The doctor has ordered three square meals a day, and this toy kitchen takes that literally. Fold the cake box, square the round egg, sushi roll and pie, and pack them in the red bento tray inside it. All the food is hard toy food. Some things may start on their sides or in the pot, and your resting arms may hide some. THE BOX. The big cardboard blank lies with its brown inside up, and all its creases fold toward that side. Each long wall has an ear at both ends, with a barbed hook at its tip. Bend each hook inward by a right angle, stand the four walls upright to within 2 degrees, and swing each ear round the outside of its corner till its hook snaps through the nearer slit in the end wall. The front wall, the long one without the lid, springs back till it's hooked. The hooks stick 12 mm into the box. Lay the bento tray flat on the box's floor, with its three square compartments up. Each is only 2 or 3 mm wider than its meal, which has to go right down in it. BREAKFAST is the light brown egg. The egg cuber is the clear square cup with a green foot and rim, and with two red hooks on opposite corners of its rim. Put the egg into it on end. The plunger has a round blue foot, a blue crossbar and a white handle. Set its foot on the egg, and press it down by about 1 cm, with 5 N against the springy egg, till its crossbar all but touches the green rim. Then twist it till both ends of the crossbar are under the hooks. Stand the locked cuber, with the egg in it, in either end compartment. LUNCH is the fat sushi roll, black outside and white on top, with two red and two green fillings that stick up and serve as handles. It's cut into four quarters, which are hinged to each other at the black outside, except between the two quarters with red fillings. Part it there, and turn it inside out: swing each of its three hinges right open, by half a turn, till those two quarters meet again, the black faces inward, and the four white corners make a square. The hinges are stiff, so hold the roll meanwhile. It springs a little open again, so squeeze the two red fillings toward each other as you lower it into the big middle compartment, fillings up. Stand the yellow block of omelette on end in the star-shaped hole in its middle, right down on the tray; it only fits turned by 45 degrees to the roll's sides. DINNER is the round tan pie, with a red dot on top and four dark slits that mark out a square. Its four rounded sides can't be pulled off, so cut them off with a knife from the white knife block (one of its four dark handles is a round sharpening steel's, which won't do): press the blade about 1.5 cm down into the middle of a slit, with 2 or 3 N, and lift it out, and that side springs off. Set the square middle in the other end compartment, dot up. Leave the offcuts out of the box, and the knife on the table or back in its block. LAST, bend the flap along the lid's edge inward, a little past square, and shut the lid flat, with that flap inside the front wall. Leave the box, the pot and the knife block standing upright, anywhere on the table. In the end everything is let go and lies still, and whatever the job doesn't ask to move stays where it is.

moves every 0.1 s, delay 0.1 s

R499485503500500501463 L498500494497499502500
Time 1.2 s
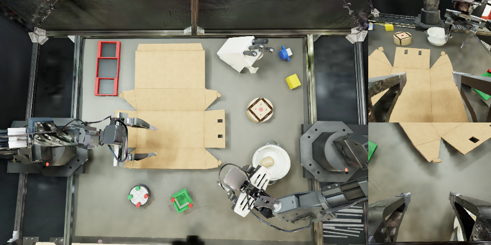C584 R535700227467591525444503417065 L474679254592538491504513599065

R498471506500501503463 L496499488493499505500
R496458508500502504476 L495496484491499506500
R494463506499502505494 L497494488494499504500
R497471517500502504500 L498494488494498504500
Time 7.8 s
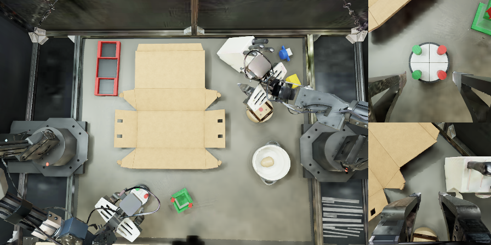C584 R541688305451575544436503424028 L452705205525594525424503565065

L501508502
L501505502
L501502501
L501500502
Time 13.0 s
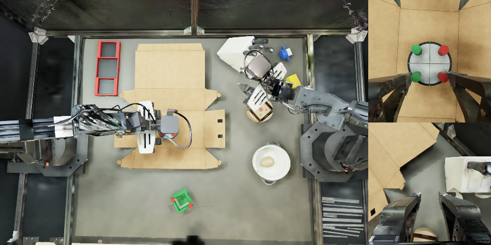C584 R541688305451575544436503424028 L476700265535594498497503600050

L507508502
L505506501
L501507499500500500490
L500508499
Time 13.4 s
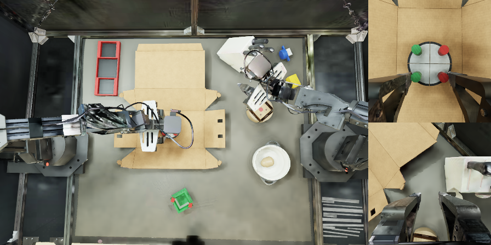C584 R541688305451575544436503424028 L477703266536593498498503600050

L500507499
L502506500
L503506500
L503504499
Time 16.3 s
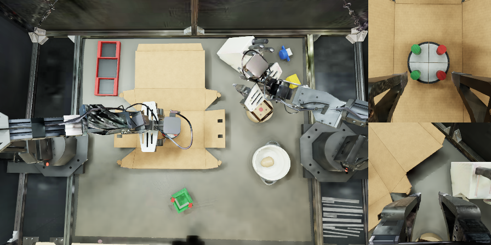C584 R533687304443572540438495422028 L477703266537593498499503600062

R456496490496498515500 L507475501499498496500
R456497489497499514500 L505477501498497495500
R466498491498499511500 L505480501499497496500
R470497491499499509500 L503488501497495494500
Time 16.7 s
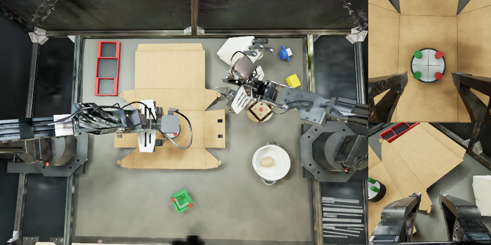C584 R520687301432563536442482421028 L477696266540592497497505600062

R478497494501501506500 L503494500498496495500
R471497492502502507500 L500499500496494493500
R464496490501504510500 L497503498495493493500
R471497491500504509500 L498501499496494494500
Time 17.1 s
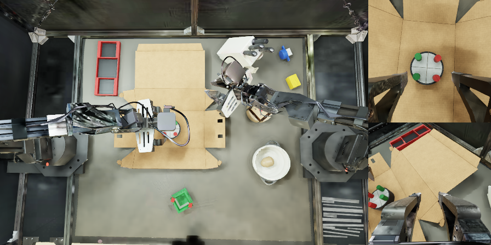C584 R510686298427557538443480420028 L478695265547588496491510599062

R472497487502504507500 L499500499496493493500
R470497483504504506500 L499500498496492491500
R465497475504504506500 L499500498496491490500
R474497481502503505500 L500499499497493492500
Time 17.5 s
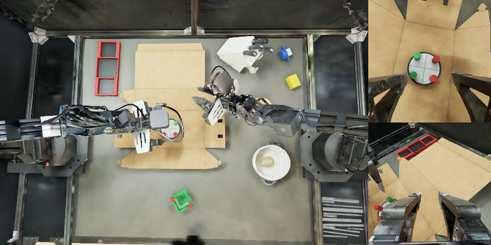C584 R500686292424550543442479421028 L477695264556583496483516597062

R480498478503504503500 L500500498497493493466
R483497473504505502500 L499501498497491492466
R480497463505504501500 L500500496498490490479
R485497470503503501500 L500500496499494493495
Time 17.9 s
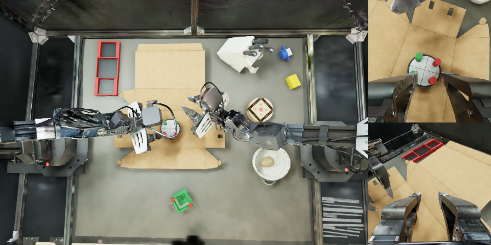C584 R493686283426546549439482423028 L477695265564577501474521594030

R490498472503504499500 L500500494500494493500
R492499469503506498500 L499501495500491492500
R491500461504507497500 L499502493500490491500
R492499467502504498500 L499502495500492494500
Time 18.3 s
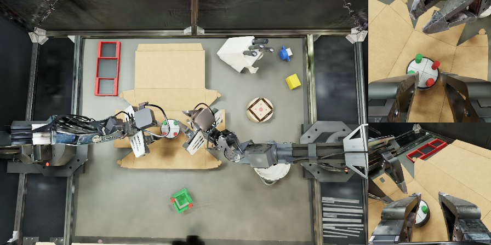C584 R490686272430546555433487426028 L477695263571570508467524591029

R496509473502505495500 L498503495501492496500
R498519476502507491500 L497505495503490496500
R498525473502507489500 L497506493503489496500
R498518474501505492500 L497508494503491498500
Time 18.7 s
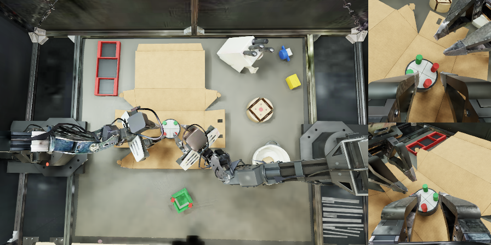C584 R489693263439551561428497431028 L476695262575564518458525587029

R498508485500503496500 L498506493506489498500
R499500495 L501503492509485498500
R499496499 L500503490512483500500
R498495500 L499502490513481501500
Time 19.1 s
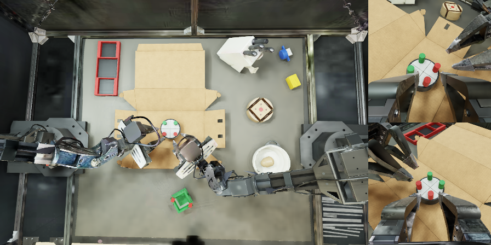C584 R489696260444554563425499434028 L475695261572559537444518581029

R500502499 L498503492512481502500
R501507499 L499503493511483503500
R501509500 L500502494508487503500
R502507499 L500505496504493502500
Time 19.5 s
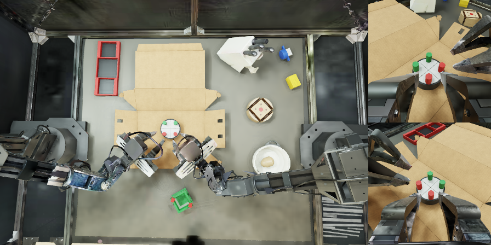C584 R489697260443553563425499434028 L474696259560555558428506569029

R502503500 L500507497502498501500
R503502500 L501508498
R503502501 L501508498
R502501501 L500508498
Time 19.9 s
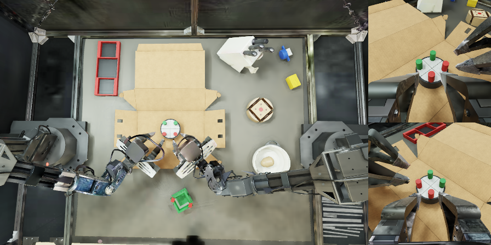C584 R489698259443553563425499433028 L474697259558554561425505567029

R502501500 L498509499
L498510499
L499508498
L500506498
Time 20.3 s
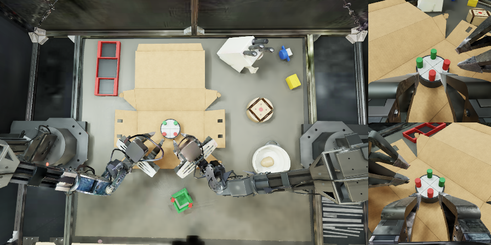C584 R489698260443553563426500433028 L473699260558554561426505567029

L500504498
L500505498
L500504498
L500504498
L499504498
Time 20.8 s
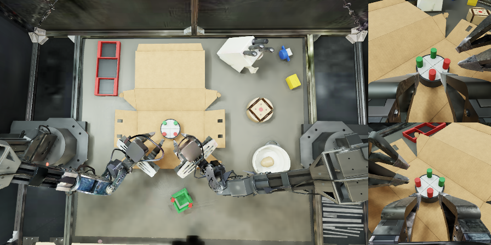C584 R489698260443553563426500433028 L473699260558554561426504567029

L500502499
hold
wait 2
R495502503 L506503502
R491506506500500501500 L511506505
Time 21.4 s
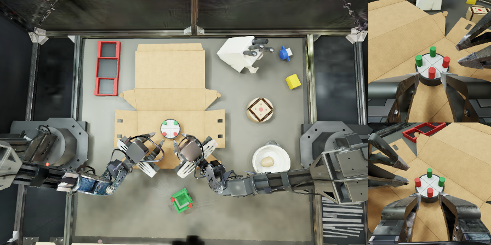C584 R489698259443553563426499433028 L473700259558554560427503568029

R489507508 L514506507500499498500
R492506507 L511502506499499498500
R494506507 L508501505
R495506506 L507502505
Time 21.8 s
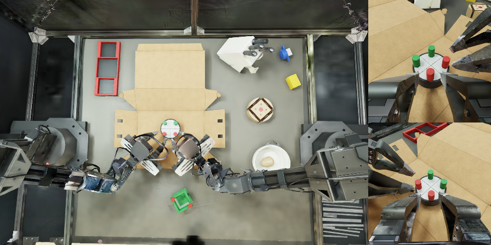C584 R487700261442553563426499433028 L476703261559554560427503569029

R495507506 L506503506
R496507506 L506503507
R496506507 L505503506
R496506506 L505503507500498500500
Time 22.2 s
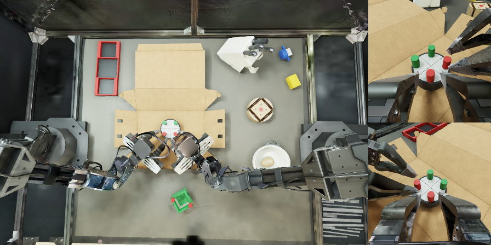C584 R486702262442553562426499433028 L477705262559554560427503569029

R496506505 L505503506
R496504504 L505500505
R497503503 L505498503
R497502502 L505497501
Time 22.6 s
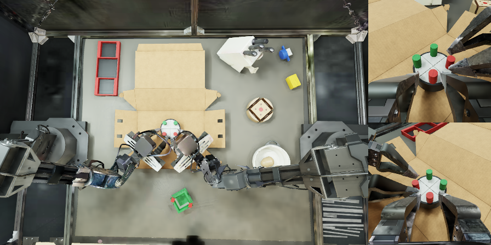C584 R486703263442553562426499433028 L477706263558555560427502568029

R497501502 L505496501
R498502502 L504497501
R498502502 L504497502
R499502502 L503497502
R498500501 L503498501
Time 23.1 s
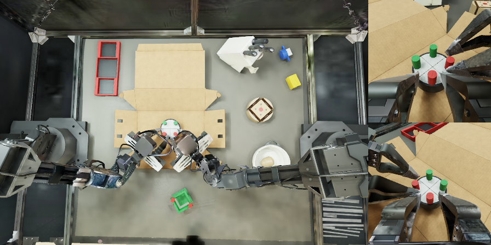C584 R486703264442553563426499433028 L477706264557555561426502567028

L503498500
L503497498
L503498499
L503497498
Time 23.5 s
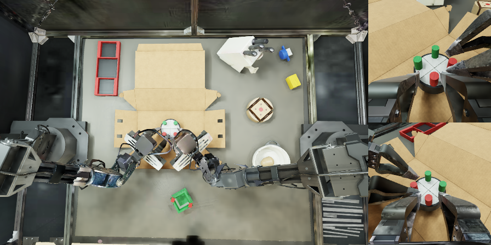C584 R486703265443552563425499433027 L477706264557555561426503567027

L503498498
L502498499
L502498498
L502498499
L502498498
L502498499
R500500499500500500472 L502498499500501499473
R500501499500500499472 L502498499500501499473
R501500500500500499486 L497501500500500501486
R500500500500500500488 L496502500500500501490
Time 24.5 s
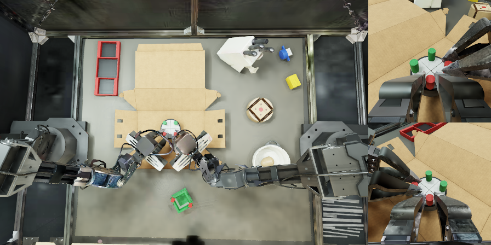C584 R485703264443553563425499433013 L479705264558554561426503568011

R500500500500500500488 L496502500500500501490
R500500500500500500488 L496502500500500501490
L496502500
L497501500
L497502500
L497502501
L498501501
L498501501
R501500502 L498501502
L499501501
L499502501
hold
R501500502
hold
hold
L499501501
hold
L499501502
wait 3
R503496500500492500490 L500498500500507499490
R505493500500484500490 L499495500500515499490
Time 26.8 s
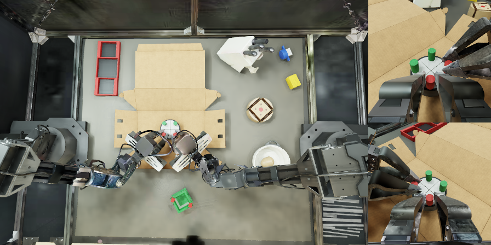C584 R485703264441552562427499431013 L478705263560554559429503570011

R505493500500479500490 L499495500499520499490
R504493499501478500490 L499494499500522499490
R503493497501476500490 L499496498500523499490
R502493497501476501490 L500496497500523499490
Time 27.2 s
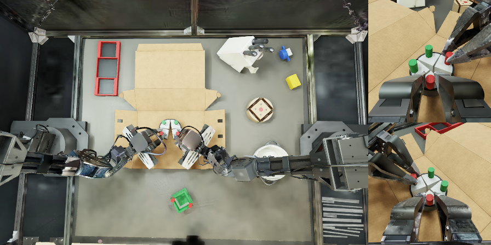C584 R487703264428553545446498416013 L476705264572555543447504585011

R502493496502476500490 L500495497501523498490
R502493497502476500490 L499496498501523499490
R503494497502476500490 L499495497502524499490
R504494498503476500490 L499495497502524499490
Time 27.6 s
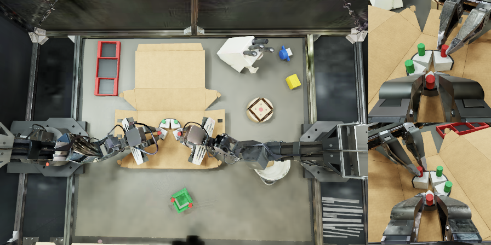C584 R488703264419553524470497405013 L475705263581555522470505595011

R504494497504475501490 L499496496503525499490
R504494496504475501490 L498496496503525498490
R503497496504474500490 L500496496503525499490
R502499497504475500490 L502497497502525499490
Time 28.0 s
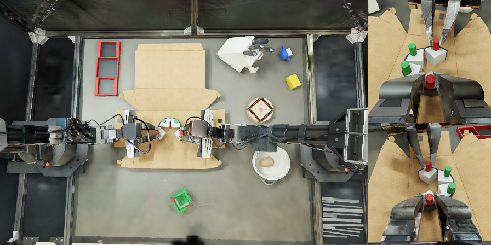C584 R490703264415553501496496400013 L473705263584554500497505600011

R502499497504475501490 L501497498503525499490
R502500498505475501490 L501497499503525498490
R501498498504475501490 L500497499502525498490
R502499497503475501490 L500497499502525498490
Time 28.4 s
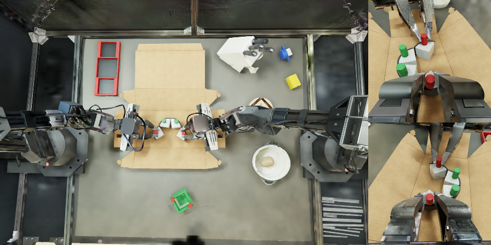C584 R492703263418553478524497403013 L471705262581554477524505597011

R502499498503476501490 L499497499502524499490
R501499498503476501490 L499497499502524499490
R501499500503477501490 L499498501501524499490
R501499500502477502490 L499498501501523498490
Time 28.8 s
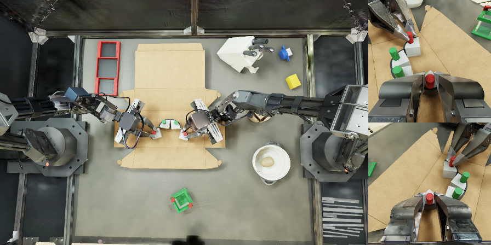C584 R494703262428553456551497414013 L469705261571554456550504586011

R500500501502480502490 L499498501501520499490
R500500501502483502490 L498498500501517499490
R499499502502484502490 L497499500500516499490
R498499502501490501490 L499499501500510499490
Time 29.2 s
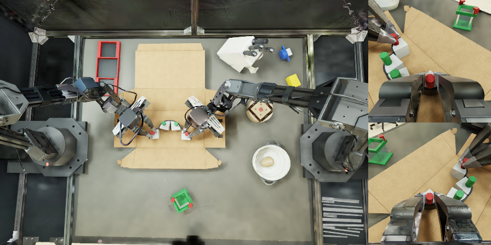C584 R495703262439553441569498427013 L468705261560554441568504573011

R497499501501495501490 L502499501500505499490
R496499502 L503499501
R496499501 L503498501
R495499502 L503498501
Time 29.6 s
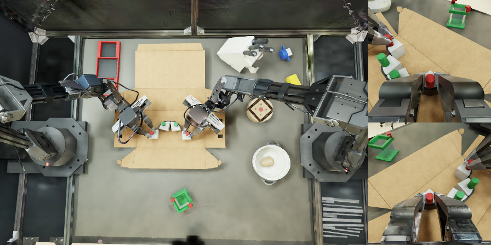C584 R495703262442553438572498431013 L467705261558554439571504571011

R496499501 L503498501
R496499501 L503498501
R496499501 L503499501
R497499501 L503499501
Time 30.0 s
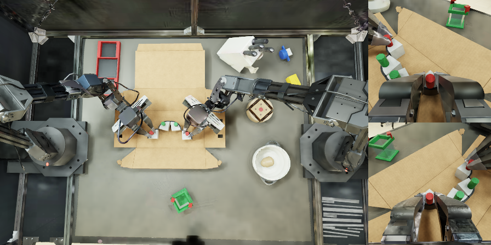C584 R495703262442553438572498431013 L467705261558554438571504570011

R497499501 L503499501
R498499500 L502499501
L502499501
L502499502
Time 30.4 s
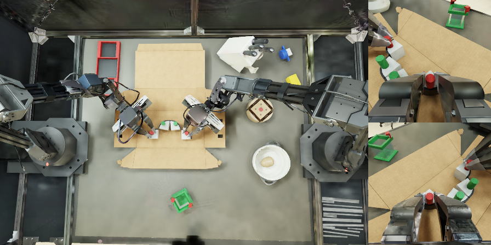C584 R494703262442553439572498430013 L467705261558554438571504570011

L501499501
R499499499
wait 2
R500499498
R500499498
R500499498
R500499499
R500500499500500500521 L500500500500500500523
R500499499500500500521 L500500500500500500523
R501500500500500500516 L499500499500501501518
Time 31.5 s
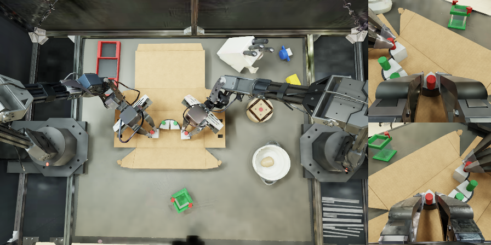C584 R494703262441553439572500431030 L469704262559553439571503571030

R502500502 L497502498
R502500502 L498501499
R502500503
R502500503
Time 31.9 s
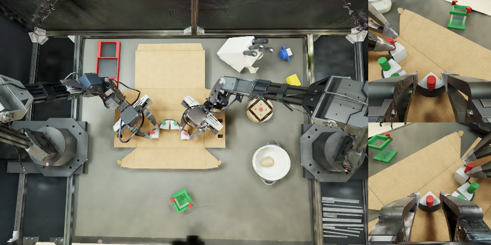C584 R494703262441553439572500431032 L468705261558554438571504570032

R502501502
R502501501
hold
hold
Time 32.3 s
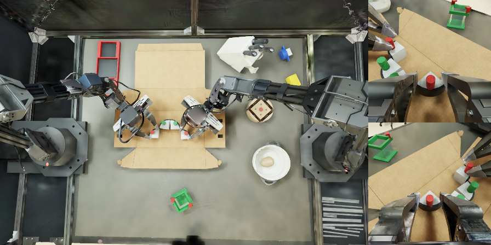C584 R494703262441553439572500431032 L468705261557554438571504570032

hold
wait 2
R501497499500509500500 L501498501500492499500
R501493499500517501500 L501496501500484499500
R500493500500522501500 L499497501500479499500
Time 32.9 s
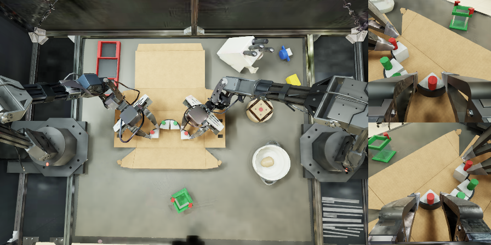C584 R495703263436553445565499424032 L469704262563553443565503576032

R498495497500523501500 L498499499500478500500
R498498496500523500500 L498500499500478501500
R498499497499524500500 L497502499499478501500
R499500497499524500500 L496504499499478501500
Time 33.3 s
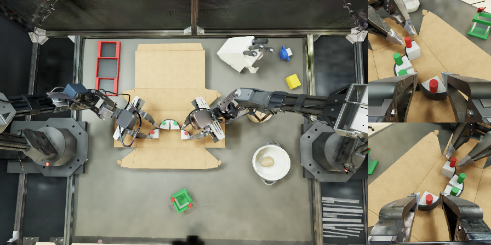C584 R494701263422552465541501409032 L470702263576553462543502590032

R500501497499524499500 L496504499499477501500
R500501498498524499500 L496504500499477501500
R501502498498524499500 L495505499498477502500
R501502499498524499500 L494506500498477502500
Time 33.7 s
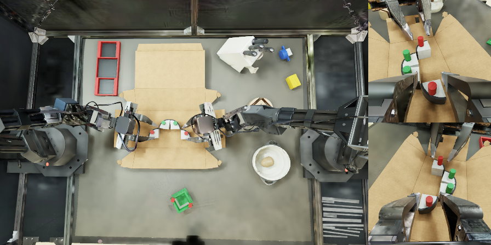C584 R494701264415551490513502401032 L470702263584552484517502598032

R501503499497524499500 L494505500498477502500
R502507498497524499500 L494506501497477502500
R503511499496525498500 L493506501497477502500
R503511498496517498500 L493507501498485503500
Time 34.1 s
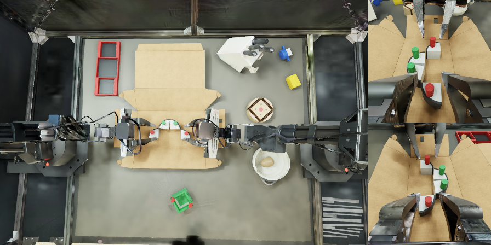C584 R494701264415551514485502401032 L470702263586551506491503600032

R501508498497517499500 L495508501498485503500
R498506501498520499500 L497508504499481503500
R497506497498523500500 L498508500499479502500
R498506496498523500500 L497508500499478502500
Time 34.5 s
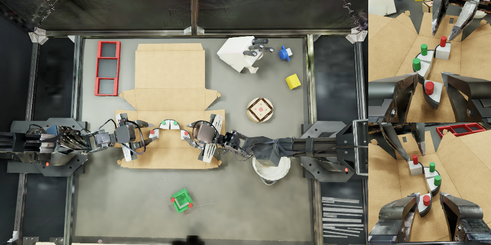C584 R494701265421552532462500407032 L470702263582552523471504596032

R499507498498524500500 L496508502499477502500
R499506498498524500500 L496508502499477502500
R498507497499524499500 L496508502499477502500
R499506497500523499500 L496508502500478503500
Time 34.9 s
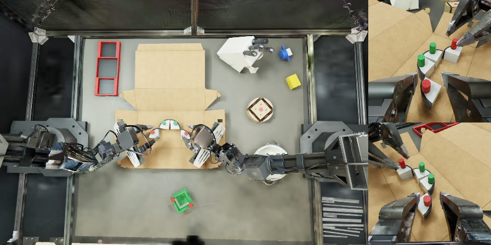C584 R495702265434552554436499423032 L470703264573553544445506584032

R498505496500514500500 L494508503501480503500
R498505496500506500500 L492508504501481503500
R497504497 L492507504501485503500
R496503496 L495506502501492503500
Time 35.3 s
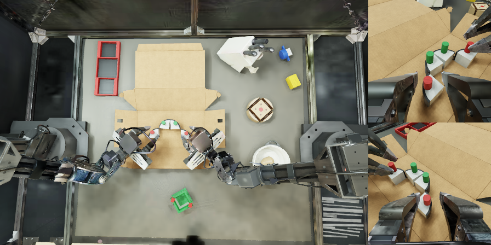C584 R496703266442553562426498433032 L468704265560554559427506568032

R496503495 L498505501501498502500
R496503496 L498505501
R496501496 L499504500
R498501497 L499504500
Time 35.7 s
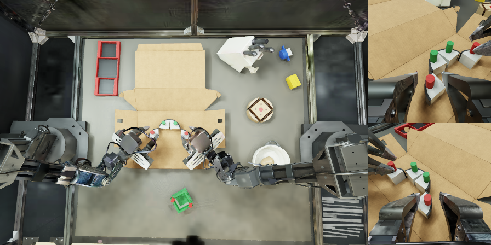C584 R495703265442553562427498432032 L468705265558554561425505566032

R499500498 L499503500
L499502501
hold
hold
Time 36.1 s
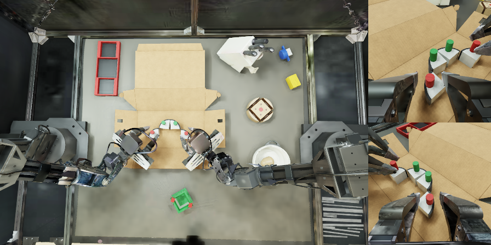C584 R495703265441552562427499432032 L468705265558554561426504567032

hold
R500501500500500500467 L499501500500500501468
R499500500500500500467 L499501500500500501468
R500500500500500500481 L499501500500500501481
